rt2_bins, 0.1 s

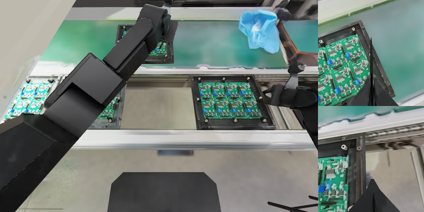R 530 -373 -13, 66 12 -75, -4 -98 -19, 0. L 734 0 93, 66 -22 -72, -37 -93 -5, 4. Base. Camera 220 24 431, 50 0 -86, 0 -100 0

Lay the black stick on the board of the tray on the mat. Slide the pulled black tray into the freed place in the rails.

0 129 138 128 126 128 128 255 131 139 129 127 127 141 255 128 128 128
